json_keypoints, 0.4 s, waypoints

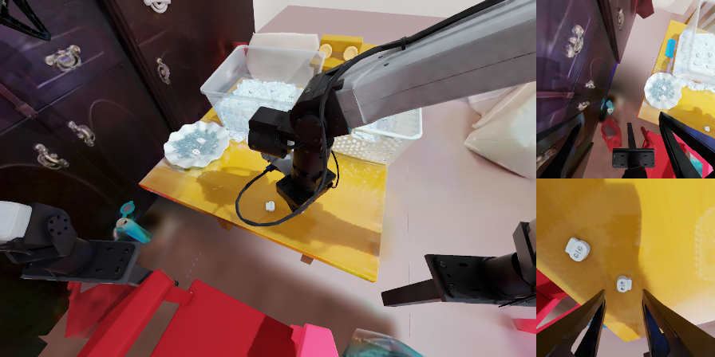R 135 -52 32, -1 -1 -100, 68 -73 0, 47. L 280 445 318, 50 2 -87, 0 -100 -2, 98. Camera -83 0 424, 59 6 -81, 5 -100 -3
{"right": {"points": [136.4, -50.2, 151.7, 112.0, -27.0, 31.7, 157.7, -76.3, 31.7]}, "left": {"points": [219.7, 442.7, 422.1, 279.9, 385.5, 317.1, 279.4, 503.7, 319.1]}}

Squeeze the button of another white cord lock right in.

{"right": {"points": [136.6, -49.0, 126.7, 112.1, -25.7, 6.6, 159.1, -75.2, 6.8]}, "left": {"points": [219.7, 442.8, 422.1, 279.9, 385.7, 317.2, 279.3, 503.8, 319.1]}}
